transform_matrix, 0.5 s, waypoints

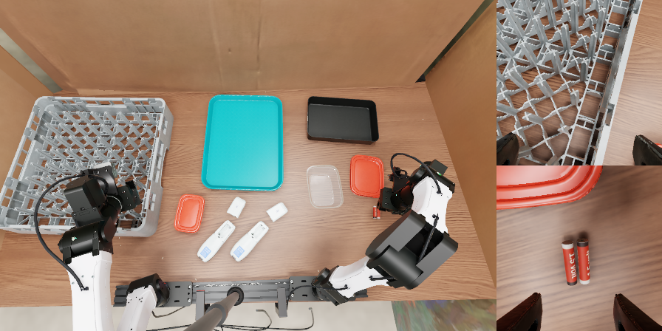R 236 -485 72, 0 -1 -100, -28 -96 1, 41. L 286 325 227, 65 16 -74, 23 -97 -1, 71. Camera 54 -33 945, 37 0 -93, -4 -100 -1
right matrix: 0.960 -0.279 0.001 0.236 -0.279 -0.960 -0.006 -0.485 0.003 0.006 -1.000 0.072; gripper: 0.041
left matrix: 0.719 0.234 0.654 0.286 0.168 -0.972 0.163 0.325 0.674 -0.008 -0.739 0.227; gripper: 0.071

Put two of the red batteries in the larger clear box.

right matrix: 0.984 -0.176 -0.019 0.232 -0.175 -0.984 0.008 -0.483 -0.020 -0.004 -1.000 0.033; gripper: 0.042
left matrix: 0.720 0.233 0.654 0.286 0.167 -0.972 0.163 0.324 0.674 -0.008 -0.739 0.227; gripper: 0.072
